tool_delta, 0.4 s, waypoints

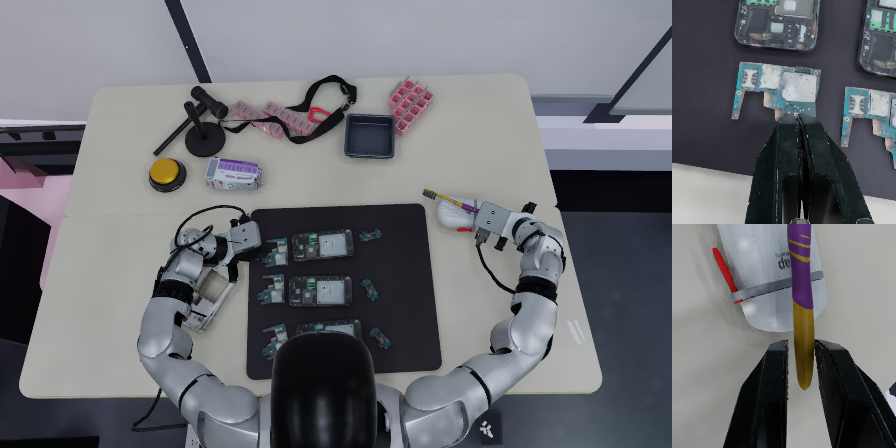R 315 914 390, -18 80 58, 36 -49 79, 15. L -173 946 325, 65 75 13, 21 -1 -98, 0. Camera 989, -2 92 38, 100 2 0

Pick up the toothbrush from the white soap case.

R512484494480482536485 L500500500
